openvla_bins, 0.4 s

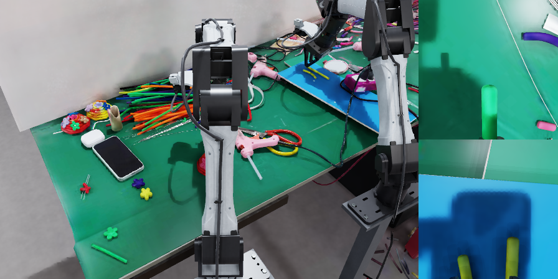R 323 -251 1282, -22 53 82, 72 -48 50, 23. L -6 -74 1046, -14 65 75, 22 -71 67, 4. Camera 756, -1 -73 -68

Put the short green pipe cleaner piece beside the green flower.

117 137 113 147 110 116 60 113 151 105 128 138 137 1
